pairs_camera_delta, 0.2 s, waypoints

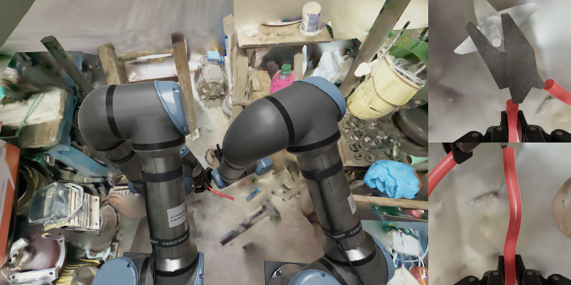R 89 139 1136, -10 57 81, -23 -81 54, 15. L -25 210 1094, 35 58 74, 57 -76 32, 14. Camera 1102, -4 -48 -87

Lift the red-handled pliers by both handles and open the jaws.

R: position x=+2 y=+9 z=-6 rotation rx=+0.2 ry=+2.0 rz=+3.6 grip=-15 | L: position x=+1 y=-3 z=+2 rotation rx=-0.2 ry=-2.0 rz=-3.6 grip=-14
